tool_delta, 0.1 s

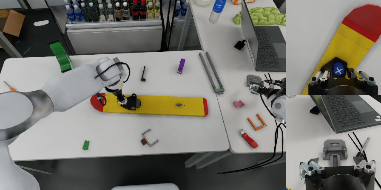R 595 843 494, 18 71 68, 97 0 -26, 90. L -93 852 418, 17 98 9, -46 0 89, 37. Camera 896, 0 88 47, 100 0 0

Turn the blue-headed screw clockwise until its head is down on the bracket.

R500500500500500500500 L499497502497499482501
